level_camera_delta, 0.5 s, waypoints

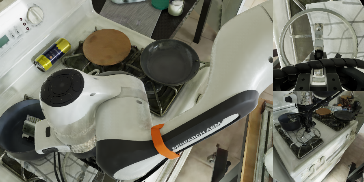R -117 670 226, -1 100 0, -82 -1 57, 17. Camera 785, 0 84 55, 100 0 0

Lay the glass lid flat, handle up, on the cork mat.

R560460678499548498483
